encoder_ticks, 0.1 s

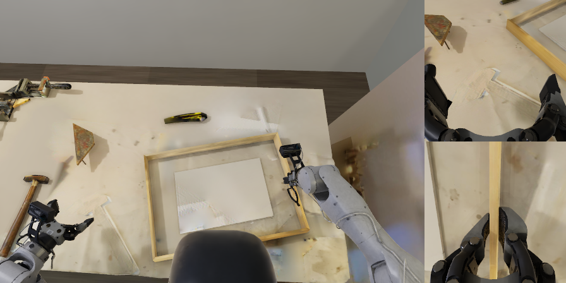R joints -12 -38 18 -89 -11 21 66, 536 -254 21, 38 16 -91, 25 -97 -6, 10. L joints 96 -74 -148 -117 16 -50 -72, 352 449 148, 88 -36 -30, -37 -93 2, 121. Camera 70 -4 1114, 49 3 -87, 4 -100 -1
1906,1621,2250,1030,1925,2292,2795,10,3143,1211,368,714,2226,1479,1227,121

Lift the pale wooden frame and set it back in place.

1907,1619,2248,1032,1921,2293,2801,49,3143,1211,368,714,2226,1479,1227,121
